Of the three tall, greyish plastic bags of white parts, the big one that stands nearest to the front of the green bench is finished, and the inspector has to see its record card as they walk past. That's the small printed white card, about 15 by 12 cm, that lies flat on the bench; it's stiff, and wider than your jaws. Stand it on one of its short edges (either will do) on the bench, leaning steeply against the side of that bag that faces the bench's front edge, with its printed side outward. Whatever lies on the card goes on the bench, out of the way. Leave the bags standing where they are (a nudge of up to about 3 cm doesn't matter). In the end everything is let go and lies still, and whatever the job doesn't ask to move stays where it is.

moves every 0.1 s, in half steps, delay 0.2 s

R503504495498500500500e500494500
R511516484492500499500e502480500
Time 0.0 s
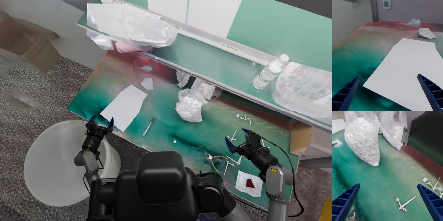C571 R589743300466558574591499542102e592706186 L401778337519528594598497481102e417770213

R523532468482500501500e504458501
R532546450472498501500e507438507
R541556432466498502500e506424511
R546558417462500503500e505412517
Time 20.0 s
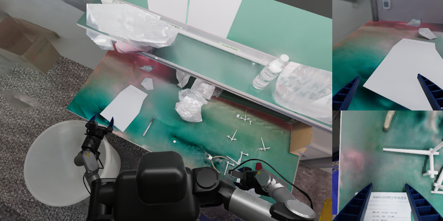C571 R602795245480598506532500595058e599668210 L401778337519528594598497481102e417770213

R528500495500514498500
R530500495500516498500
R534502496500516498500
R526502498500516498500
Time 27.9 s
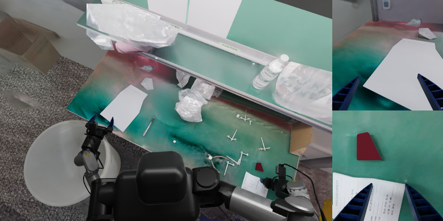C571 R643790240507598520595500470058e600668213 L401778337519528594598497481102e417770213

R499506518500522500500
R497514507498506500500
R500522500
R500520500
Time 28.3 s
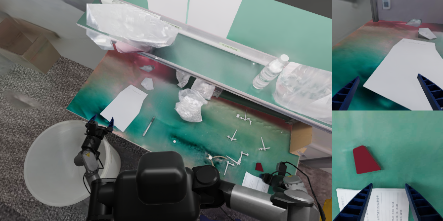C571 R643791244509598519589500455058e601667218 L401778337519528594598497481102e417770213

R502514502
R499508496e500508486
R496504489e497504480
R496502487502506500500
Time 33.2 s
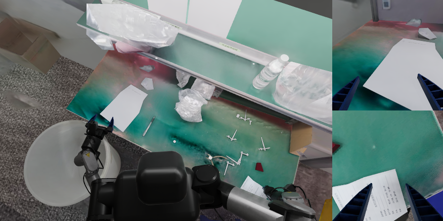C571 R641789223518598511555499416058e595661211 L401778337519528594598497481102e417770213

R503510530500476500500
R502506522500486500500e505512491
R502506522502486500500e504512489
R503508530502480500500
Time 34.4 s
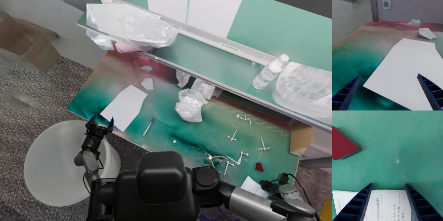C571 R642794232514598515576499435058e599667211 L401778337519528594598497481102e417770213

R492502491502504500500
R496502489502508500500
R496502489500512500500
R496502487500512500500
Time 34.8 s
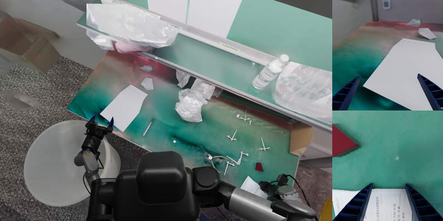C571 R641795231515598516575499433058e599667211 L401778337519528594598497481102e417770213

R495502483498512502500
R495502483498514502500
R495502481498512500500
R495502483500512500500
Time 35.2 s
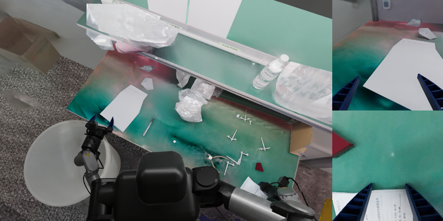C571 R640795229516598515568500427058e598667210 L401778337519528594598497481102e417770213

R495502481500512500500
R495502481498512500500
R493502483498514500500
R493502483500512500500
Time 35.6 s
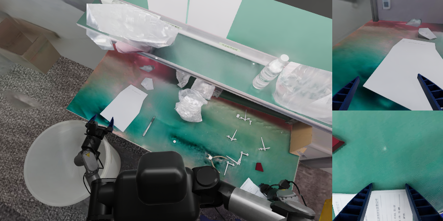C571 R640795226517598513562500421058e598666210 L401778337519528594598497481102e417770213

R493502483500512502500e494500491
R493502483500514502500
R497500492500506500500
R497500496
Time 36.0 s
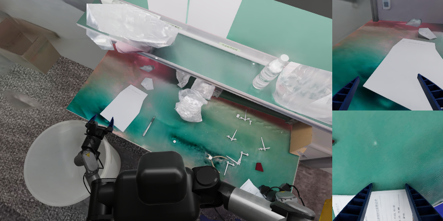C571 R639795223518598512554500416058e597665210 L401778337519528594598497481102e417770213

R504496499
R511492506
R511482506
R504474501
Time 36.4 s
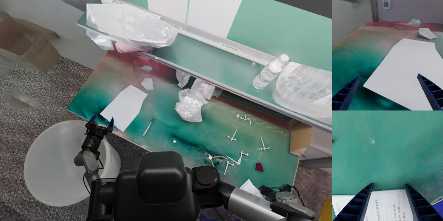C571 R639795223518598511553500415058e597665210 L401778337519528594598497481102e417770213

R502470498
R500470500
R502478500
R502490500
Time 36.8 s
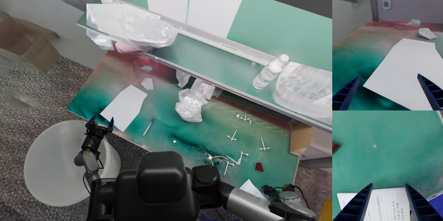C571 R640790223518598511553500415058e595662210 L401778337519528594598497481102e417770213

hold
hold
hold
R499498496500502502500e500500498
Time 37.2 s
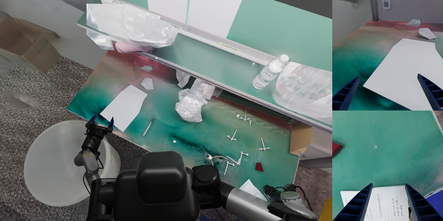C571 R640788223518598511553500415058e594661209 L401778337519528594598497481102e417770213

R500494488505508503500e494500487
R504488477509518503500e484504468
R500484467515526505500e477508451
R493482469526530510500e469516438
R487484470535536512500e463526427
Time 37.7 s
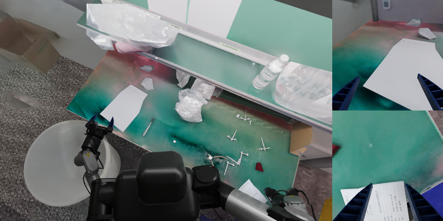C571 R640786220516598514545505411058e591661205 L401778337519528594598497481102e417770213

R482486477545540513500e457538418
R479486485555540511500e451552415
R478486492563540509500e446566414
R481486495570542504500e441580419
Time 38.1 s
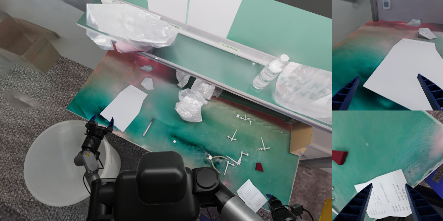C571 R636782215514592538519535408058e583667190 L401778337519528594598497481102e417770213

R483486495573544500500e438594425
R485488484574544493500e434604436
R485494472571546488500e435612450
R481504459564548485500e435612465
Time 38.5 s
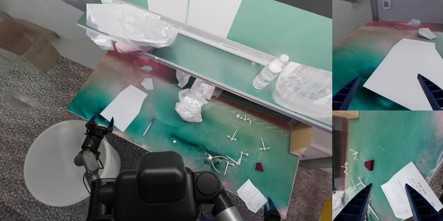C571 R633777214530562572495577436058e571683175 L401778337519528594598497481102e417770213

R475514452556546484500e437610478
R468524445546546484500e439604490
R462530446536544484500e443592500
R455536453526538487500e450578507
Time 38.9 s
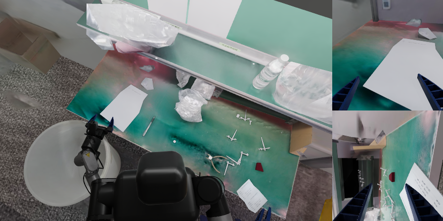C571 R629775205562521576492597479058e558704168 L401778337519528594598497481102e417770213

R459536462519532491500e461564511
R465530474513524494500e471546509
R477520486508512499500e483528507
R491510495e492510503
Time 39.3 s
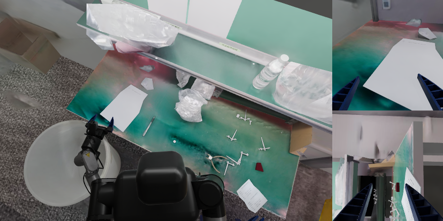C571 R622780195581501559500600498058e548719168 L401778337519528594598497481102e417770213

hold
hold
hold
hold
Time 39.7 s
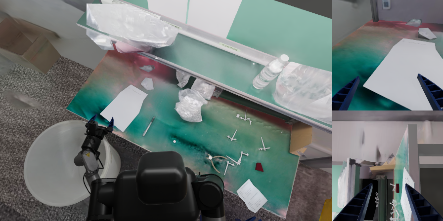C571 R620782194583500556500600500058e546722169 L401778337519528594598497481102e417770213

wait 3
R500514502500500500489
R501526504500500500489
R499528506500500500494
R501528506
R501528506
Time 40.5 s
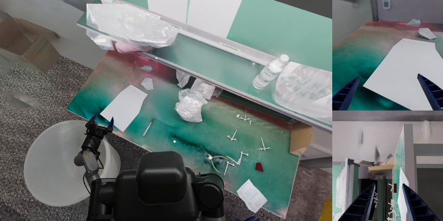C571 R620786195583500556500600500048e547725170 L401778337519528594598497481102e417770213

R501528506
R502520514500500500482
R504514522500500498482
R504512526500500498491
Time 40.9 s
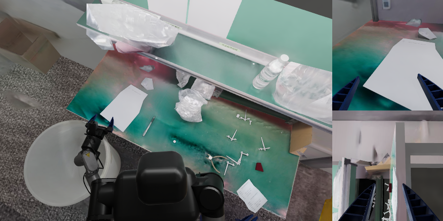C571 R620791196583501556499600500043e548731173 L401778337519528594598497481102e417770213

R505514528
R504512526
R503506516
R505502515502502500494
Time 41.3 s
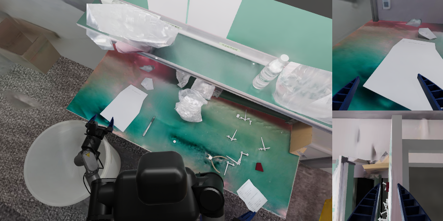C571 R621794201583500556500600499030e548733174 L401778337519528594598497481102e417770213

R509502517500502500494
R506500513
R505498507500500500491
R507496505500500500491
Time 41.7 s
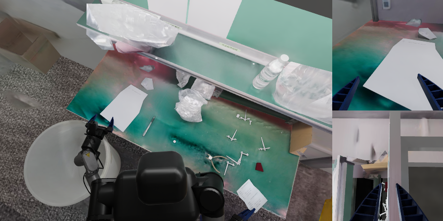C571 R621795205583500556500600500025e548733174 L401778337519528594598497481102e417770213

R507496503500500500479
R504498499500500498483
R502498498
hold
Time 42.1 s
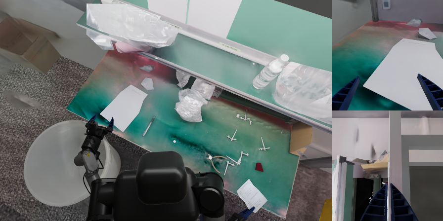C571 R622795206583500556499600500003e549733174 L401778337519528594598497481102e417770213

hold
hold
R502486502
R503474504
R504470501
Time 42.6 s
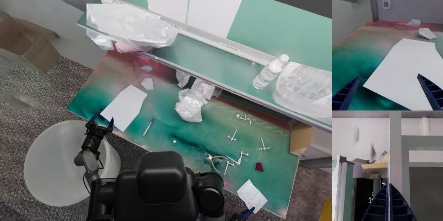C571 R622795206583500556500600500001e549733174 L401778337519528594598497481102e417770213

R504470501
R505470503
R505470503
R502482500
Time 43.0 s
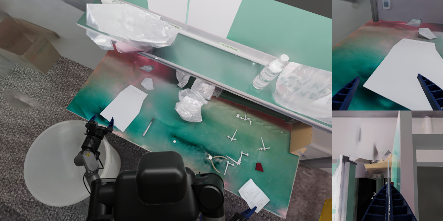C571 R623789207583500556500600501001e548727171 L401778337519528594598497481102e417770213

R502494498
hold
hold
R495494505498498498499
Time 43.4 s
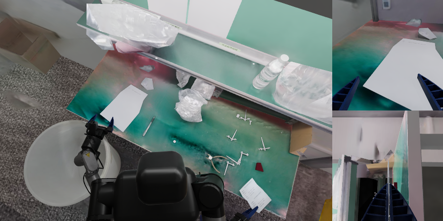C571 R623786208583499556500600501001e547724170 L401778337519528594598497481102e417770213

R488488514497494496499
R483484519499492494499
R483484519499492492499
R487488517499494494499
R487488517499494496499
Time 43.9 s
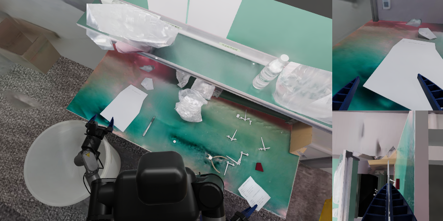C571 R621783211580497559504600499001e547723170 L401778337519528594598497481102e417770213

R483486519499492494499
R483484519499492494499
R483484519499492494499
R483484519501492492499
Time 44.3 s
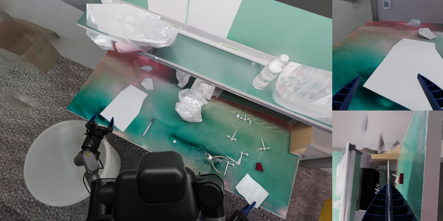C571 R618781215577494563508600499001e547723169 L401778337519528594598497481102e417770213

R483486519501492494499
R483488521499492494499
R487490517499494494499
R486488515499494494499
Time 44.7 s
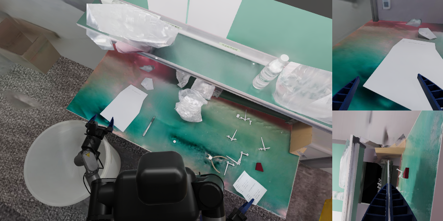C571 R615778219573490567513599500001e547722169 L401778337519528594598497481102e417770213

R483486519499492494499
R483486519501492494499
R483486519501492494499
R483486521499492494499
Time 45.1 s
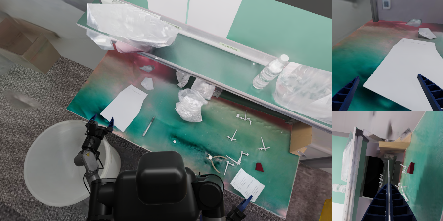C571 R612775222569487571518598500001e547721169 L401778337519528594598497481102e417770213

R484486523499492492499
R483486521499492492499
R490492512501494496499
R490490512501494496499
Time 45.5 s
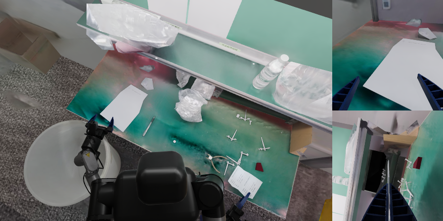C571 R609772227564484575523597500001e548721169 L401778337519528594598497481102e417770213

R485490519499492494499
R483486521501492492499
R483486519501492492499
R483486521499492494499
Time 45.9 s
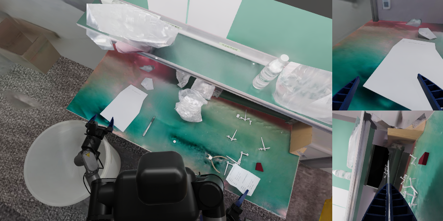C571 R606770230560482578527596502001e548721169 L401778337519528594598497481102e417770213

R484486523501490494499
R487488519499492494499
R487488519499492492499
R483488521501492492499
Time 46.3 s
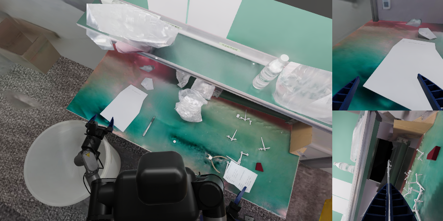C571 R603767234554479581532595503001e549720169 L401778337519528594598497481102e417770213

R483488521501492492499
R484486523501490492499
R484486523501490492499
R483486521501490492499
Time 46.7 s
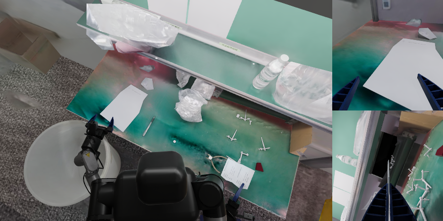C571 R600765239548476584537593505001e550720169 L401778337519528594598497481102e417770213

R487490517501492494499
R487490519501492494499
R483488521501492494499e498504500
R484488523501490492499e498504500
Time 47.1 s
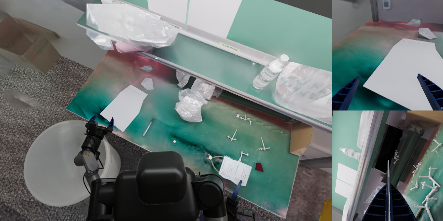C571 R597763242542474587542591507001e551720169 L401778337519528594598497481102e417770213

R485490521501492492499
R486490523501492492499
R482488523501490492499
R489492516501492496499
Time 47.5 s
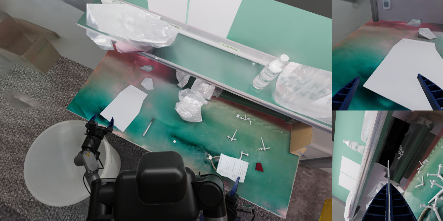C571 R593761247534472589546588510001e552720169 L401778337519528594598497481102e417770213

R489494516501494496499
R485492521501492492499
R484490523501490492499
R484490523501490492499
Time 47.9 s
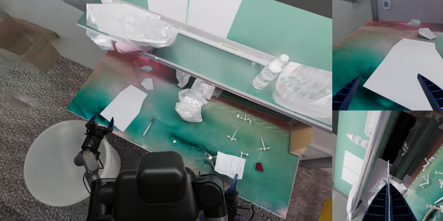C571 R591759250528470591550586513001e553720169 L401778337519528594598497481102e417770213

R482490523501490492499
R482492523501490492499
R482492523501490492499
R484492523501490492499
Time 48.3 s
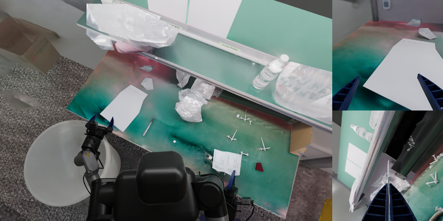C571 R587757255520468593554583517001e555720170 L401778337519528594598497481102e417770213

R484492523500490490499
R482492523500488490499
R482490523501488492499
R483492521501490492499
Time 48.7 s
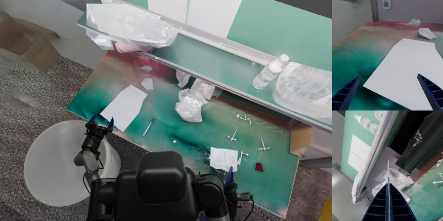C571 R583755259511467594558579521001e558720170 L401778337519528594598497481102e417770213

R483492521501492492499
R482494523501490492499
R482494523501488492499
R482492523503490491499e505510505
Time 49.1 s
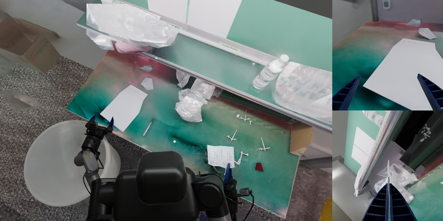C571 R580754264502467594561575525001e561720171 L401778337519528594598497481102e417770213

R482492523503490491499e503510504
R485494521501492494499
R485494521501490492499
R481494521501490492499
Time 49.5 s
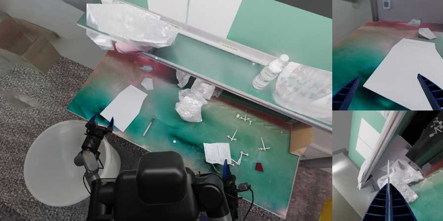C571 R576753268494466594563571530001e563721172 L401778337519528594598497481102e417770213

R482494523501490492499
R480496524502488489499
R480494524502488489499
R485496521501492494499
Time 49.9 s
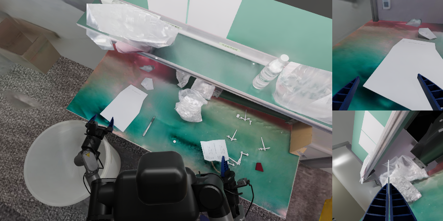C571 R573752273485466593565567535001e566722173 L401778337519528594598497481102e417770213

R485496519501492494499
R481498521501490492499
R480496524502488489499
R480496524502488489499e512512510
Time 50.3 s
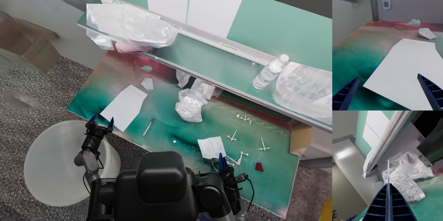C571 R569751277477467592567563540001e569723175 L401778337519528594598497481102e417770213

R482496523503488491499e512512510
R487496519501492494499
R485498519501492494499
R481498521501490492499
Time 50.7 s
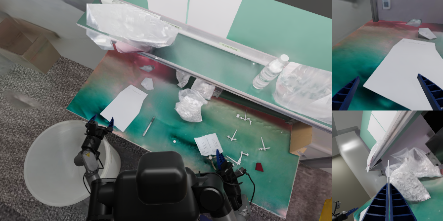C571 R566750281468468589567558546001e572725177 L401778337519528594598497481102e417770213

R480498524502488489499
R480498524503488491499
R480498524503490491499
R483498519501492492499
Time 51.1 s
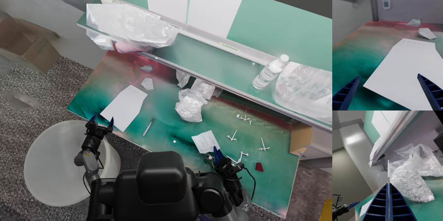C571 R562750285459470586567554551001e576725179 L401778337519528594598497481102e417770213

R483500519501490492499
R481502521503490491499
R480500524503490491499
R479502522503490491499
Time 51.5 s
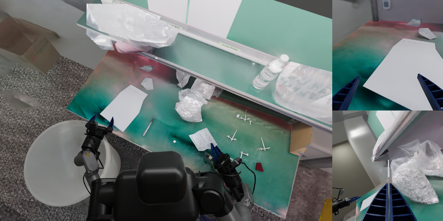C571 R558750290452472583567549555001e580727182 L401778337519528594598497481102e417770213

R479500522503488491499
R483502521501490494499
R483504521501490494499
R481504520501490492499
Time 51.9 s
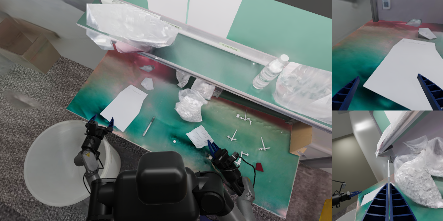C571 R555751294445473579566545561001e584728187 L401778337519528594598497481102e417770213

R481506521501490492499
R479504522503490491499
R479506522503490491499
R481506520501490494499
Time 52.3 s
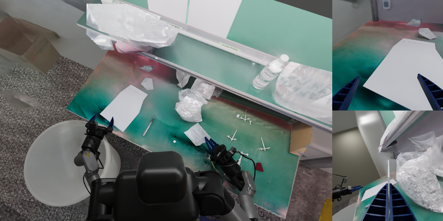C571 R551751298438476575564540566001e588730191 L401778337519528594598497481102e417770213

R481506521501490494499
R479508522501490492499
R479508522503490491499
R481508521503490493499
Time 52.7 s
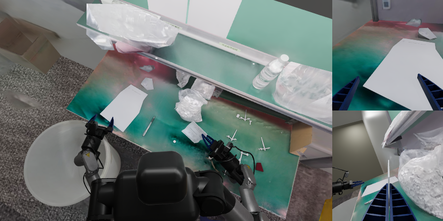C571 R547752303432479570561536571001e592731197 L401778337519528594598497481102e417770213

R481508521501490494499
R479510522501490492499
R484506515501492494499
R486508515501494496499
